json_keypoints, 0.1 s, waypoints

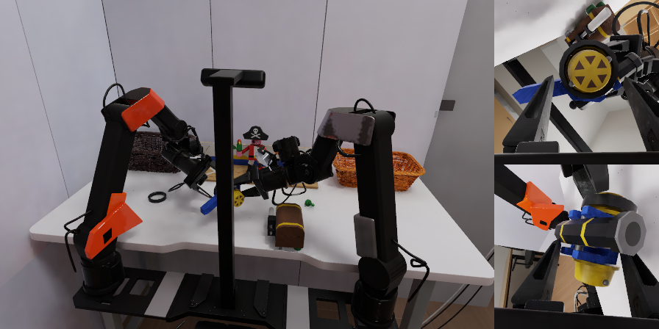R 196 24 103, -5 94 -33, 51 -26 -82, 58. L 223 79 96, -37 -85 -38, 63 -53 57, 69. Camera -556 -117 520, 90 13 -41, 14 -99 1
{"right": {"points": [201.7, -89.5, 143.0, 176.2, 33.9, 135.3, 215.9, 13.1, 70.9]}, "left": {"points": [266.9, 180.4, 141.4, 250.6, 54.9, 121.7, 194.7, 102.1, 70.4]}}

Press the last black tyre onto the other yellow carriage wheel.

{"right": {"points": [202.3, -90.0, 143.1, 186.4, 27.9, 118.4, 205.3, 17.9, 87.4]}, "left": {"points": [280.6, 206.2, 150.0, 264.4, 80.3, 131.1, 206.7, 128.2, 79.8]}}
